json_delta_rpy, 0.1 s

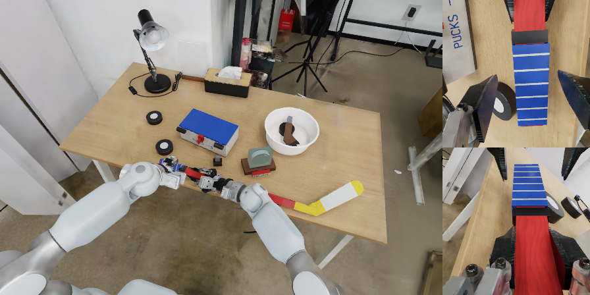R 545 99 43, 27 93 -23, 76 -6 65, 28. L 528 152 74, 65 5 -76, -76 6 -64, 54. Camera 30 -184 952, 58 17 -79, 28 -96 0

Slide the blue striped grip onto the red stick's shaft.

{"right": {"grip": 0.00}, "left": {"position": {"x": 1.6, "y": -4.2, "z": 7.0}, "rotation": {"roll": -4.1, "pitch": 1.1, "yaw": -0.5}, "grip": 0.56}}
